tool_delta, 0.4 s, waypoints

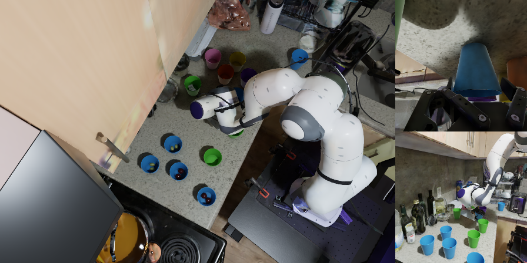R 181 1360 572, 53 71 46, -66 1 75, 87. Camera 1424, 0 96 28, 100 0 0

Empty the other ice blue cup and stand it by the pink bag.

R500500507498503499461
